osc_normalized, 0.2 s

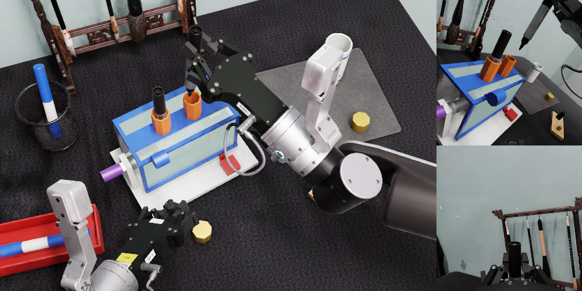R 549 -46 289, 80 51 31, 57 -81 -15, 17. L 422 33 95, 64 -67 -36, -52 -73 43, 17. Camera 119 59 840, 46 -14 -88, -29 -96 0

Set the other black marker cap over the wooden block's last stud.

[0.027, 0.016, -0.035, -0.106, -0.064, 0.038, 1.00, -0.007, -0.005, -0.034, 0.299, -0.096, -0.158, 1.00]
